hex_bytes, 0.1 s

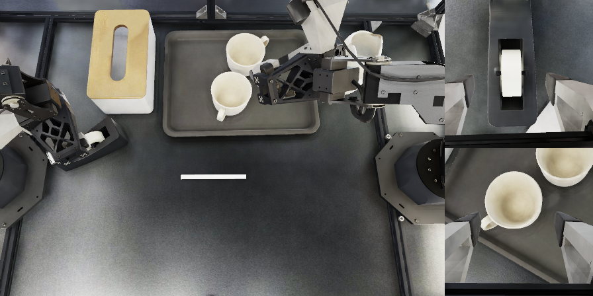R 93 479 287, -45 73 51, 85 18 50, 61. L -280 595 193, -1 100 -1, -51 0 86, 60. Camera 691, 2 96 28, 100 -2 0

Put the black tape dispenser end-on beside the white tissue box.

8008008008008008000007E180E8657FF80381A003
